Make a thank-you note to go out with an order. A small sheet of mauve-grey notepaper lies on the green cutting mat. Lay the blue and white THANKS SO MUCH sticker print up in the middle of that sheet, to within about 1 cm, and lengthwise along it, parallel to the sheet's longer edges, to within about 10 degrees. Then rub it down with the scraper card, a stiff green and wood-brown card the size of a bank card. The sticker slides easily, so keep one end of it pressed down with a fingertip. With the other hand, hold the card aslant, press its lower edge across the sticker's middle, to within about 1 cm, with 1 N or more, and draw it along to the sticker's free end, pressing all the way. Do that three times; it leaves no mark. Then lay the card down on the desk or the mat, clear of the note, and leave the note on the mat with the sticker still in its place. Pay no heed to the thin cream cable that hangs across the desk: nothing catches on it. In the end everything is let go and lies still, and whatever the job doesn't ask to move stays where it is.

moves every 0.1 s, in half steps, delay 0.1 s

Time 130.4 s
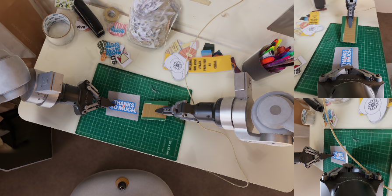C577 R524661274431571512570570488002e634557218 L497670279574567494492500400000e386572230

R496498498 L494508499
R496498498 L494508499
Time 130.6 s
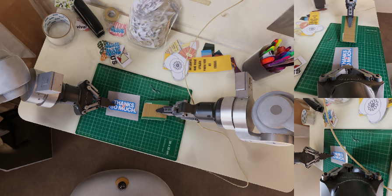C577 R524661274431571512570570488002e634556218 L497670279574567494492500400000e386572230

L494508499
L494508499
L494508499
L494508499
L494508499
L494508499
L494508499
L494508499
L494508499
R516502500502500514499 L496502498
R532504500505500528499 L498496500
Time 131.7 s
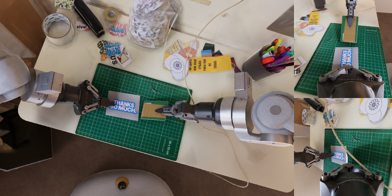C577 R523660274428569512568573489002e634557217 L497670279574567494492500400000e386571230

R550534500504504530499 L498482500
R544550499502504532499 L500470500
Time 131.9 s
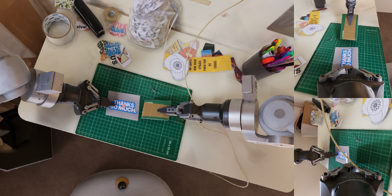C577 R526660274421559514559581492002e635559215 L496670279574568494492500400000e385571230

R528546497500502516499 L492452501502500498514
R516532500 L486440502502500498509
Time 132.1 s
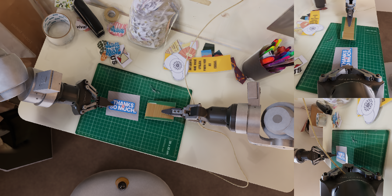C577 R529664274415551515550586492002e635562215 L495667279573568494493500400001e384569229

R500506504500500500514 L470442506500500498527
R502502502500500500512 L466446504500500498521
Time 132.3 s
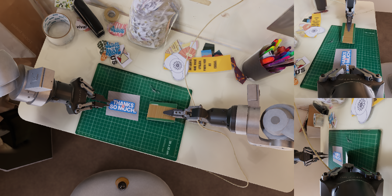C577 R530666274415551515550586491002e634563215 L492662279573568495493500400011e381567227

R520504498500500500509 L460450505502500498535
R536508494e505488495 L462448505502500498524
